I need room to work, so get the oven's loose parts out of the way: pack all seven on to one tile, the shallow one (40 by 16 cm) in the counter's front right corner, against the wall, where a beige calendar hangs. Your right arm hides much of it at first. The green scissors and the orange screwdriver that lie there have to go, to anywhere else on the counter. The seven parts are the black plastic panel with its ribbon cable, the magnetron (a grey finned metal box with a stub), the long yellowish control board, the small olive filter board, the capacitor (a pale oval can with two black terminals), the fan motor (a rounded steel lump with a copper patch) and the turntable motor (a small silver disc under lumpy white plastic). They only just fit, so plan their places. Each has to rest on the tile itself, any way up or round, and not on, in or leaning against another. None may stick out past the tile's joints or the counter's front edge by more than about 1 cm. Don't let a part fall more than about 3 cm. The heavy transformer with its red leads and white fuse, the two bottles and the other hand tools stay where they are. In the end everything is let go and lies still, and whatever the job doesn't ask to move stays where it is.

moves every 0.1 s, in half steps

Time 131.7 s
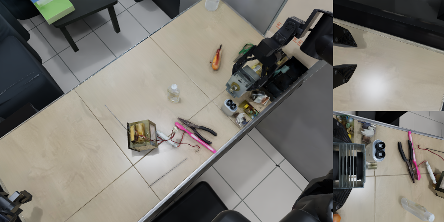C571 R569706347455582464437499578072e620624299 L391696245486598511559500581033e409622157

R502536497
R505546496
R505544496
R505538496
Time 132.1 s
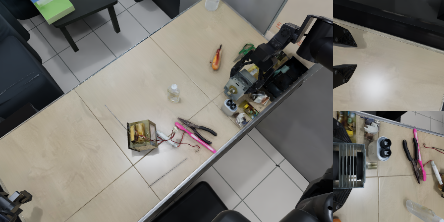C571 R568713347455582464437499578072e617626301 L391696245486598511559500581033e409622157

R505528496
R505520496
R504512498
R503506499
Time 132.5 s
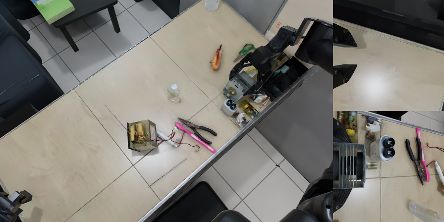C571 R569716347455582464437500578072e615628302 L391696245486598511559500581033e409622157

R503504499
R504504498
R502504497
R502504497
R504504498
R504502498
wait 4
R501502498500500500516
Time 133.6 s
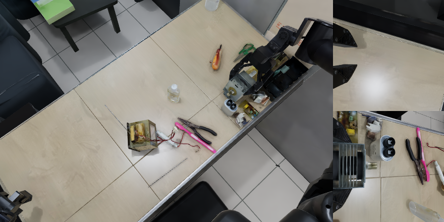C571 R569716347455582464437499578072e615628302 L391696245486598511559500581033e409622157

R501500498500500500516
R503492499500500500514
R502484501500500500506
R498464503
